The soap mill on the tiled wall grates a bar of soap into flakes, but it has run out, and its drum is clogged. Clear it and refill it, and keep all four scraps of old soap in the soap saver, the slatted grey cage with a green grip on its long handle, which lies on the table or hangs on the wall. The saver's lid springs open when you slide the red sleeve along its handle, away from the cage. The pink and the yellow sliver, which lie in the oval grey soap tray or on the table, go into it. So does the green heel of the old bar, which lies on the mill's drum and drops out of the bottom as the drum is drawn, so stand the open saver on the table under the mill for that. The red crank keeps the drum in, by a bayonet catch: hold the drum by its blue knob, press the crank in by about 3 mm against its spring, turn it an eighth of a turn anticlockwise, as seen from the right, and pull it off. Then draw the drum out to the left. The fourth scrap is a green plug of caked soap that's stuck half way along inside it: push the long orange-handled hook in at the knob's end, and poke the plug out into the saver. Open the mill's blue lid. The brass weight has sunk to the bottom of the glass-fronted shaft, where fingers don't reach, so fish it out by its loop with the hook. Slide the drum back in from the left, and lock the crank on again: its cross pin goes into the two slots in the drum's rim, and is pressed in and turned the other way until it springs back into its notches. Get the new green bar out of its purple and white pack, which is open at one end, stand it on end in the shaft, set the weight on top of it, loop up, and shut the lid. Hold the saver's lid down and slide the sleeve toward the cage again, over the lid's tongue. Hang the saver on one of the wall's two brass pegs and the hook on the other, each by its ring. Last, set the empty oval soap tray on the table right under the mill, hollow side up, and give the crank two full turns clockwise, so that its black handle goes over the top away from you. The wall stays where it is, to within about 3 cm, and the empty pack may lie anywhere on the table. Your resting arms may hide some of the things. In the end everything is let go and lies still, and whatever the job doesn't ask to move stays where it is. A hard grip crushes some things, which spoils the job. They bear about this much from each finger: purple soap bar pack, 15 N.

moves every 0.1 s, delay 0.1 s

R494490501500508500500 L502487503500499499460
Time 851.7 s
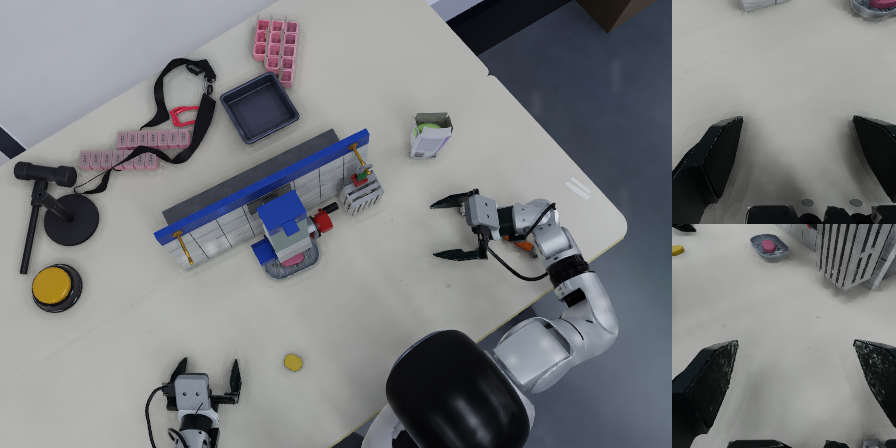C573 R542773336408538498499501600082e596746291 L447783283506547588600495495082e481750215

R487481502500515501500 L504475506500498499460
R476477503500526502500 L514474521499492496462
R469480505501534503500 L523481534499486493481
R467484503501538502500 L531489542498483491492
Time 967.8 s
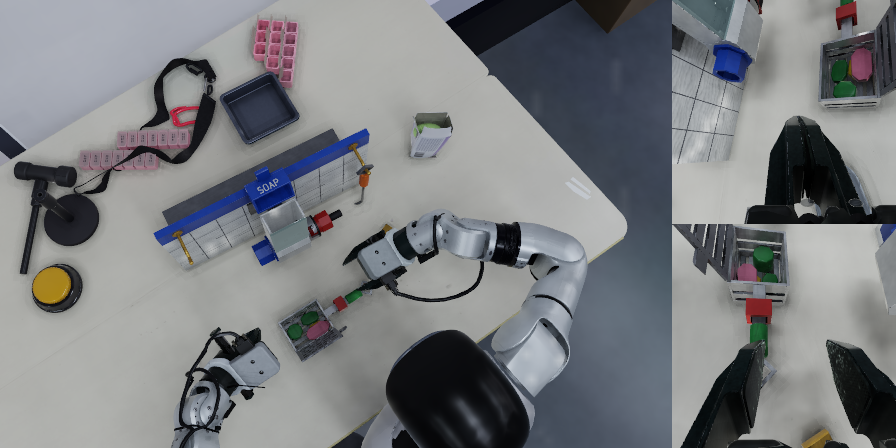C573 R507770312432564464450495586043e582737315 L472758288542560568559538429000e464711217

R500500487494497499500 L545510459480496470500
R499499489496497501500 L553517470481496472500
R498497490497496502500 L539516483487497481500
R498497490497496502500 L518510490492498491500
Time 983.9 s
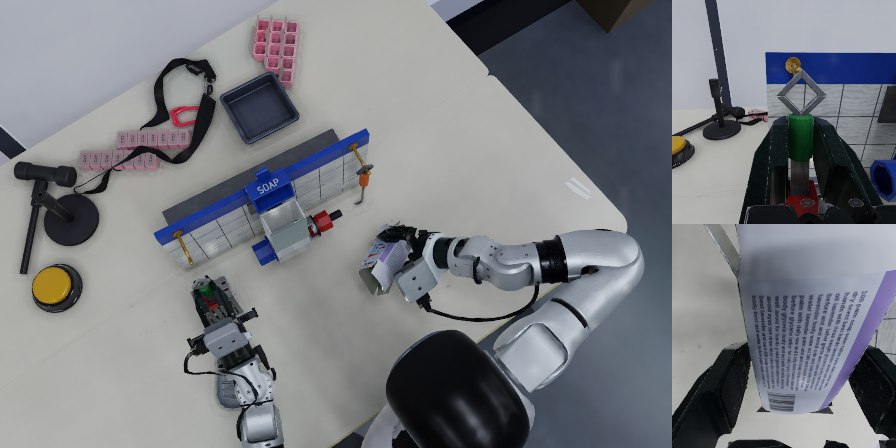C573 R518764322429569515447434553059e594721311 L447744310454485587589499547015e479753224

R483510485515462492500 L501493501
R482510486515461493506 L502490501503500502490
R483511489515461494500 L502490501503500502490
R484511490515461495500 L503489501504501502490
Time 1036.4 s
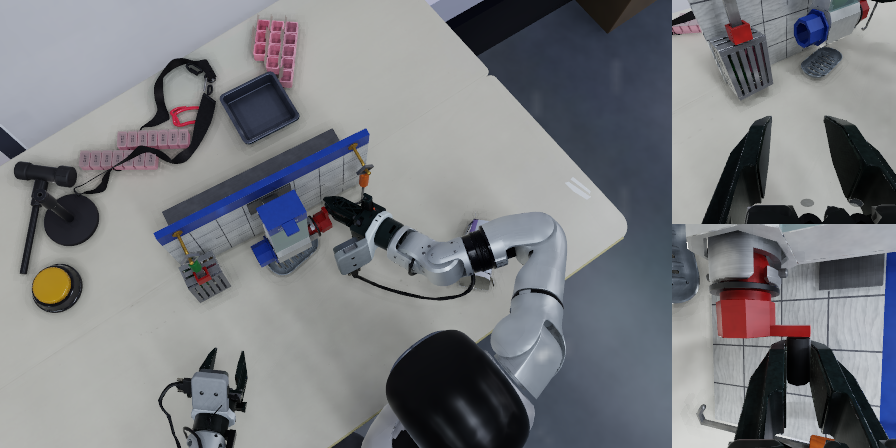C573 R495757345420526554486405527013e572732321 L458758284512540591599499488038e467706214

R494508511
R495512509
R496515507
R498517505
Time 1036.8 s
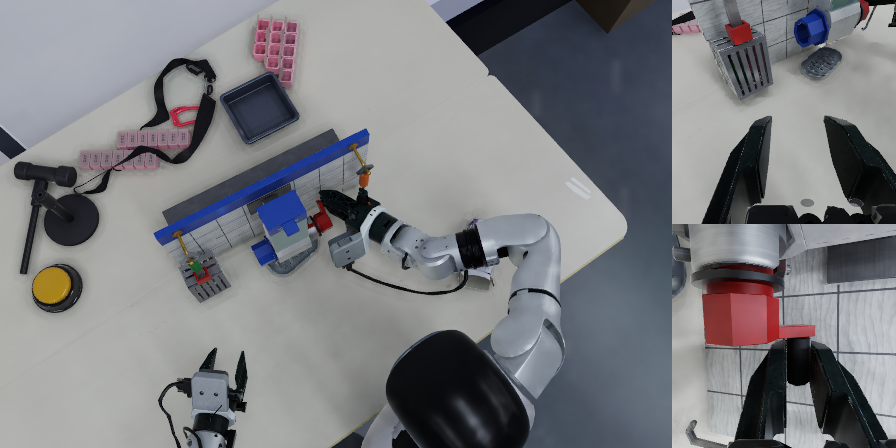C573 R493760349421525556488404525013e571734320 L458758284512540591599499488038e467706214

R499518504
R500518502
R500516501
R500510502
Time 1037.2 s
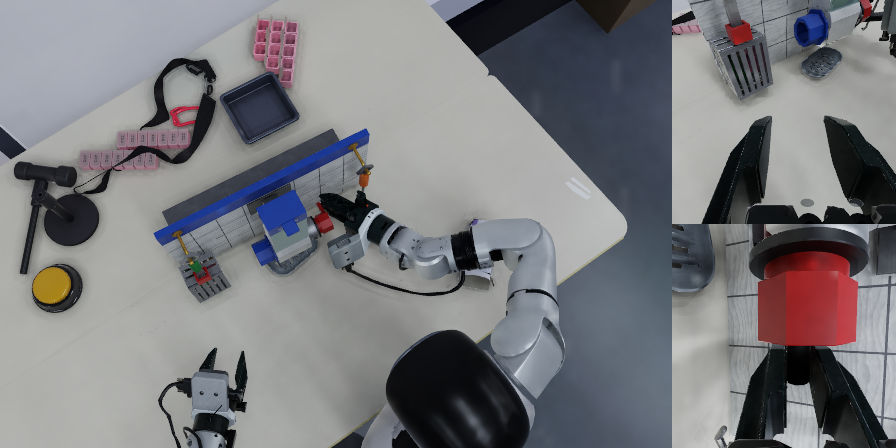C573 R493769348421529554485405528013e569737319 L458758284512540591599499488038e467706214

R499507502502501502490
R499507500e499510494
R501509498
R502511496
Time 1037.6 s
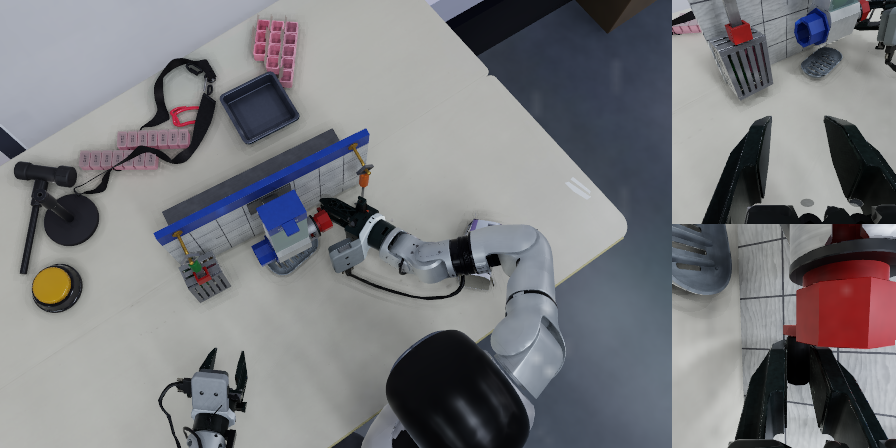C573 R493770348420524555489404525013e569739318 L458758284512540591599499488038e467706214

R503512494
R505512491
R505512490
R507509490
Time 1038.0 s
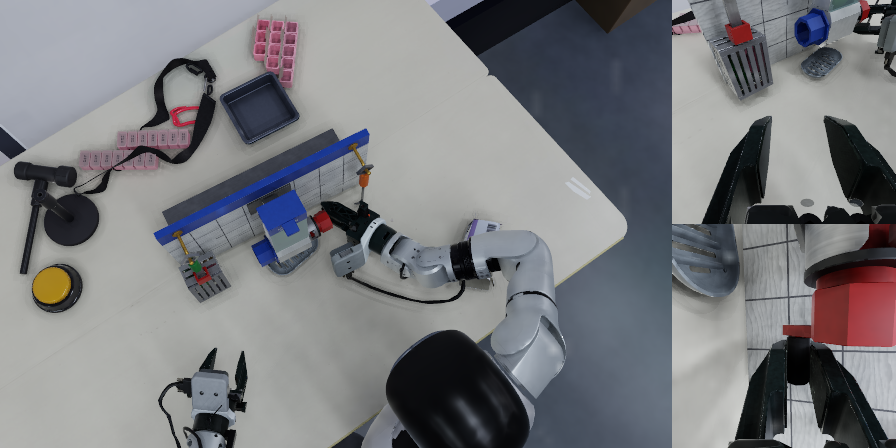C573 R494771346420522556490403524013e570741317 L458758284512540591599499488038e467706214

R507505490
R507502489
R506498491
R504499494
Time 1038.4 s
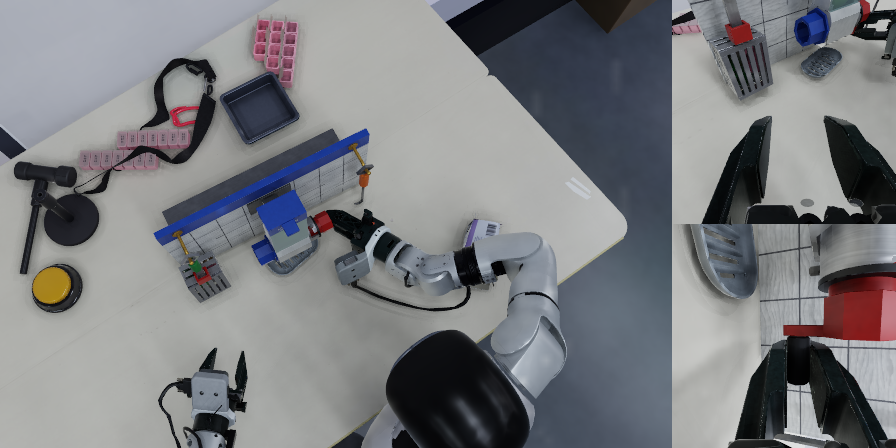C573 R496772343421525556488404526013e571741316 L458758284512540591599499488038e467706214

R502500497
hold
hold
hold
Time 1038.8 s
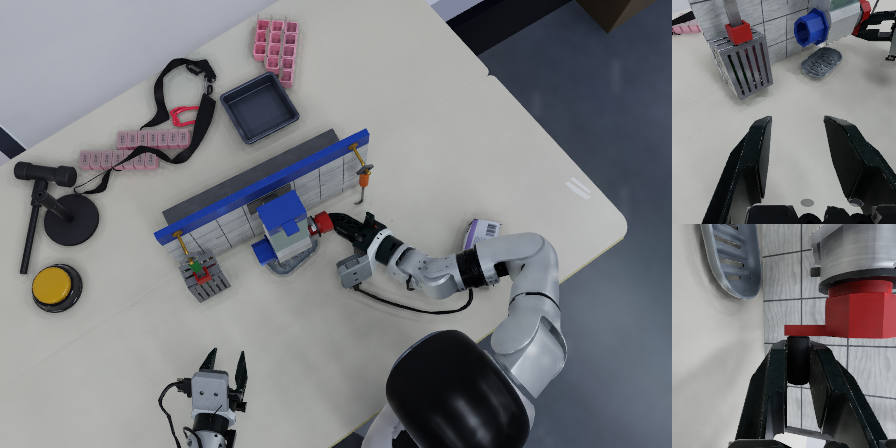C573 R497772342421526556487404526013e572741316 L458758284512540591599499488038e467706214

R500500500500500500525
R500500500500500500525
R500498500501500501519
R498492502502500503500
R496492502502499503500
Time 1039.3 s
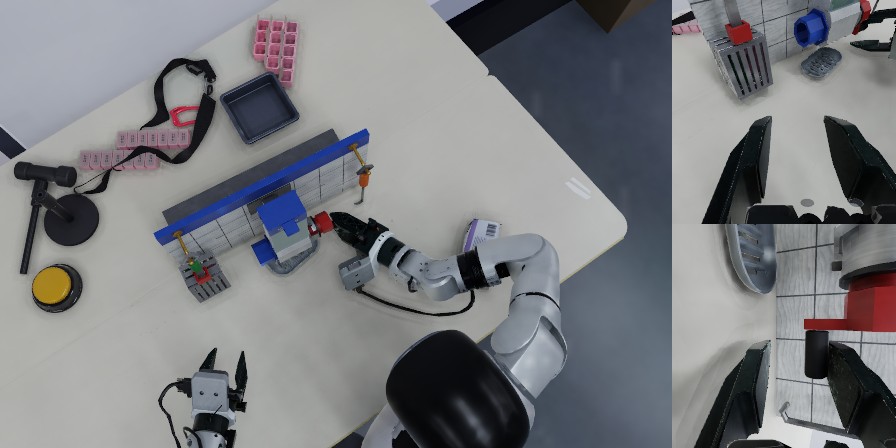C573 R498775342422529556484405527036e572741316 L458758284512540591599499488038e467706214

R496493501501499503500
R496494501
R498496501
R499498501
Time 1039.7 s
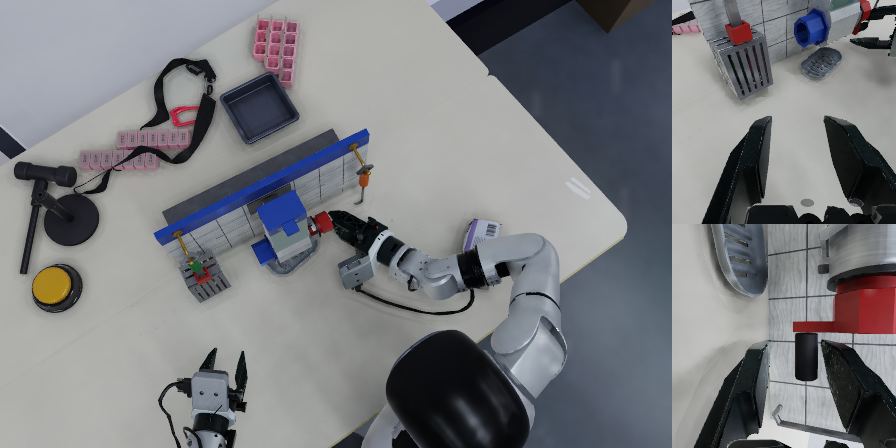C573 R497773342421527555486405527036e573741316 L458758284512540591599499488038e467706214

R513496492
R526492483
R532484475487498508500
R528476473475496518500
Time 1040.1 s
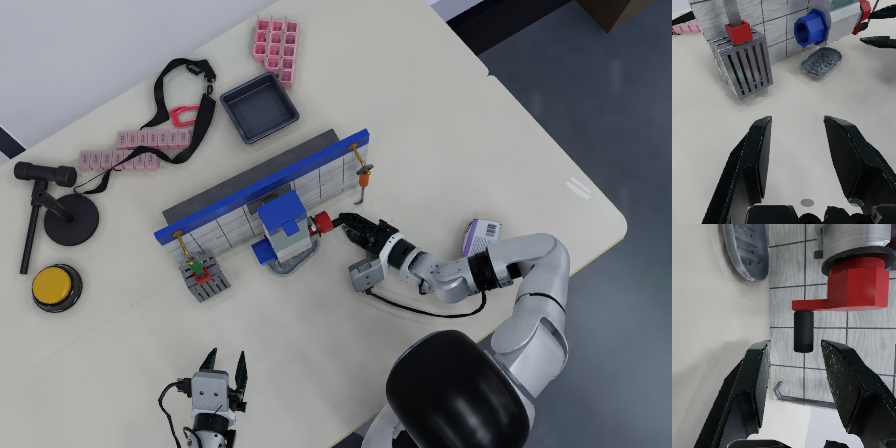C573 R505771338421527555487405528036e580738314 L458758284512540591599499488038e467706214

R523472476464496526500
R517468476460495531500
R515466477459495533500
R517465479459496532500
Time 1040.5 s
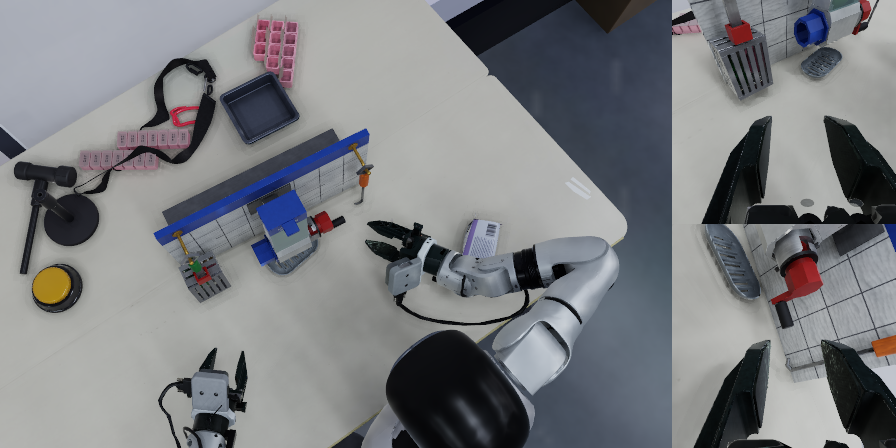C573 R514762331411522541512425566036e593729310 L458758284512540591599499488038e467706214

R518467481459496532500
R520468483459497531500e515487486
R522469484459497531500e513492486
R522467486460498531500
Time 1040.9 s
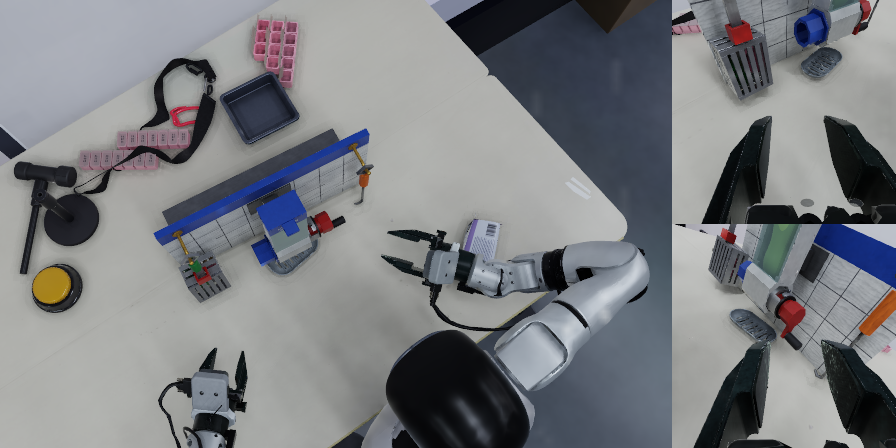C573 R522753324405507530527473592036e598722306 L458758284512540591599499488038e467706214

R514476493474499521500
R508489498487500510500
R504500500495500502500
R503504500497501499500
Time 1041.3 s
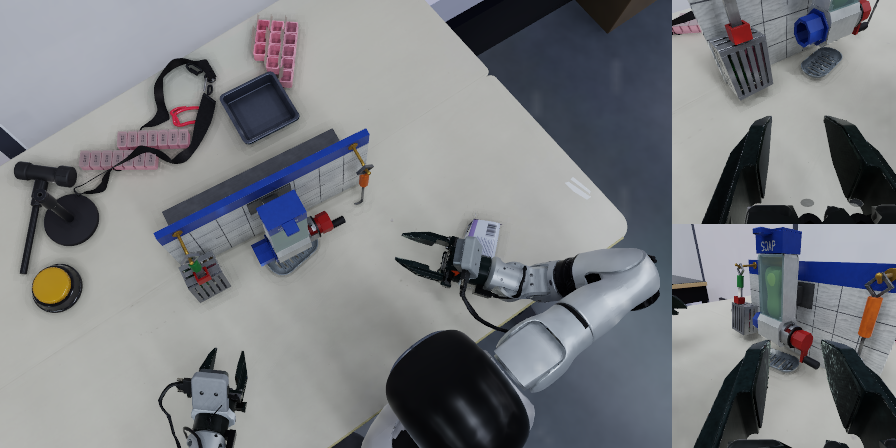C573 R524745322404493528528497596036e600721304 L458758284512540591599499488038e467706214

R503505501497501498500
R503505500497501498500
R502504499
R501502499
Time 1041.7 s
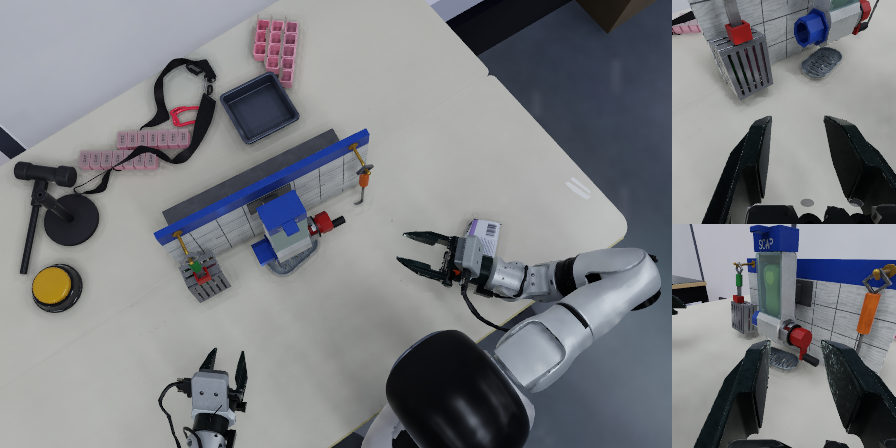C573 R525746322404495529529499596036e600721304 L458758284512540591599499488038e467706214

hold
hold
hold
hold
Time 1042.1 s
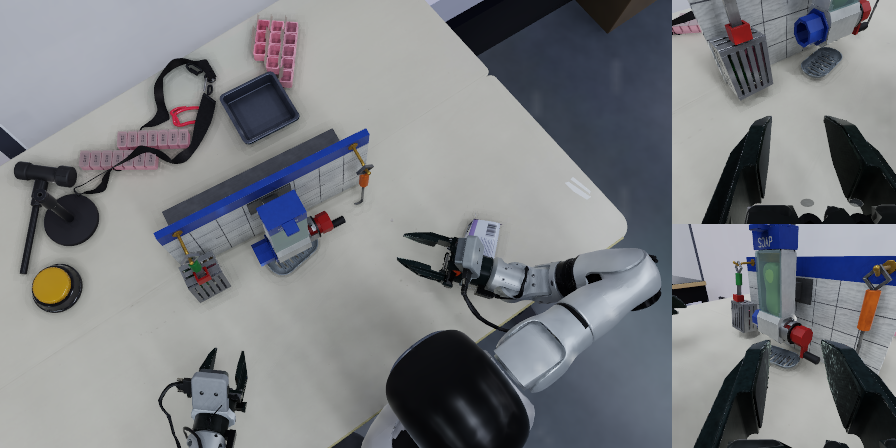C573 R525747322404495529529500596036e600721304 L458758284512540591599499488038e467706214

hold
hold
hold
hold
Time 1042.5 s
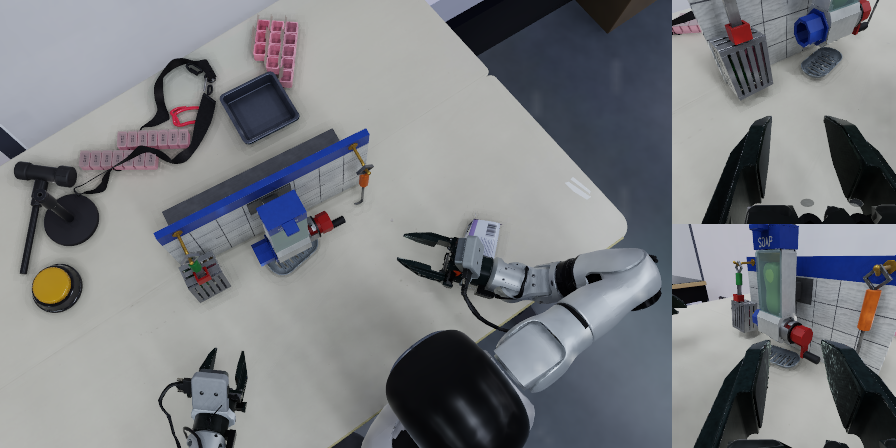C573 R525747322404496529529500596036e600721304 L458758284512540591599499488038e467706214

hold
hold
hold
hold
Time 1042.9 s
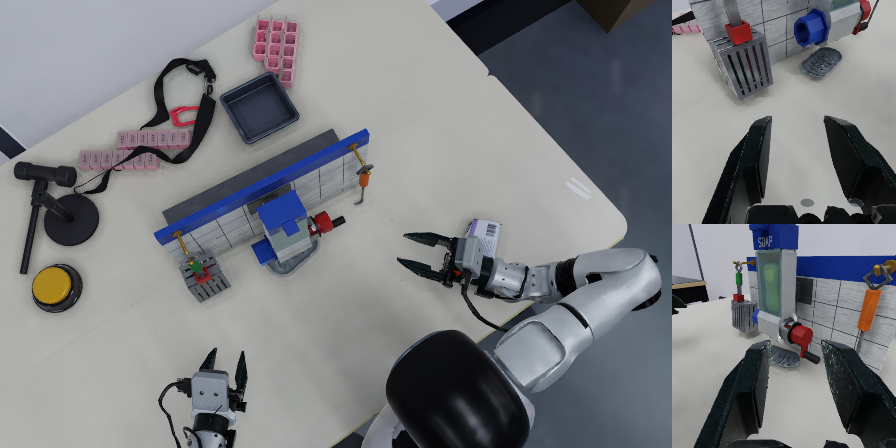C573 R525747322404496529529500596036e600721304 L458758284512540591599499488038e467706214

hold
hold
hold
hold
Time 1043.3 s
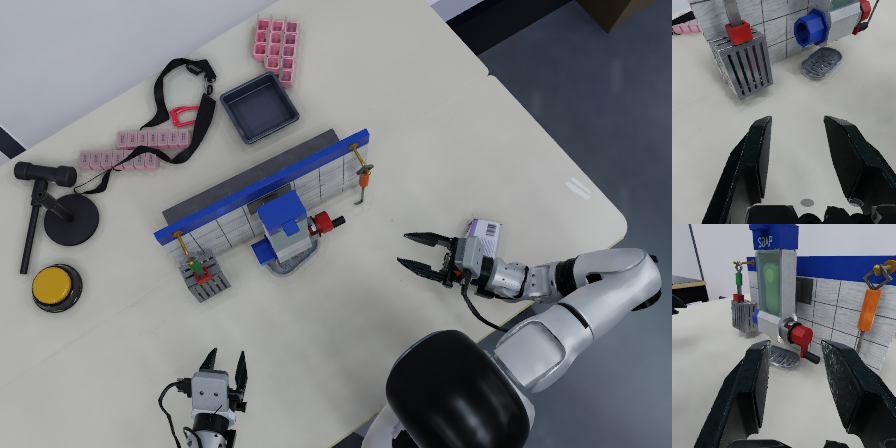C573 R525747322404496529529500596036e600721304 L458758284512540591599499488038e467706214

done
